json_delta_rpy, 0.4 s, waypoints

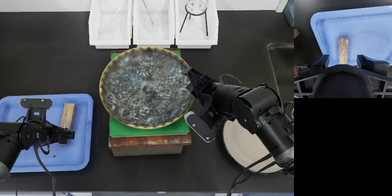R 342 -113 276, 58 31 -76, -41 -69 -60, 20. L 292 283 129, 39 -2 -92, 5 100 1, 65. Camera -1 -1 869, 48 2 -88, 0 -100 -2

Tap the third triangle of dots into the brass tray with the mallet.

{"right": {"position": {"x": 7.9, "y": 1.9, "z": -4.4}, "rotation": {"roll": 0.3, "pitch": 0.1, "yaw": -0.4}, "grip": 0.23}, "left": {"position": {"x": -0.1, "y": 0.1, "z": -0.1}, "grip": 0.79}}
